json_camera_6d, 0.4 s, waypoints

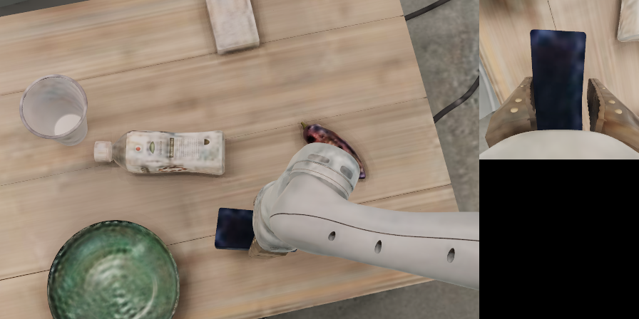R 34 108 1180, -24 22 94, 7 -97 25, 68. Camera 1242, 0 -25 -97
{"arm": {"position": [0.034, 0.108, 1.180], "rotation": [-0.968, -0.123, -0.217, 0.067, -0.967, 0.246], "gripper": 0.068}}

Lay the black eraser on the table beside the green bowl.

{"arm": {"position": [0.022, 0.130, 1.184], "rotation": [-0.959, 0.079, -0.272, -0.148, -0.959, 0.244], "gripper": 0.040}}
